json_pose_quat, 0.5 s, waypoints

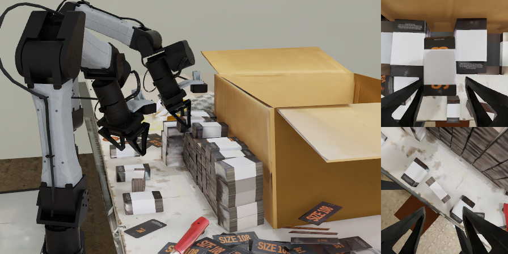R 165 -21 135, 33 25 -91, 61 -79 1, 69. L 335 156 150, 42 0 -91, 2 -100 1, 75. Camera 34 -1218 508, 22 94 -26, 97 -23 0
{"right": {"position": [0.165, -0.021, 0.135], "rotation": [0.065, -0.925, -0.318, -0.199], "gripper": 0.069}, "left": {"position": [0.335, 0.156, 0.150], "rotation": [0.004, 0.977, 0.009, 0.215], "gripper": 0.075}}

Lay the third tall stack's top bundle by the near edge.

{"right": {"position": [0.164, -0.019, 0.135], "rotation": [0.072, -0.924, -0.321, -0.197], "gripper": 0.070}, "left": {"position": [0.334, 0.158, 0.149], "rotation": [-0.005, 0.977, 0.009, 0.213], "gripper": 0.076}}
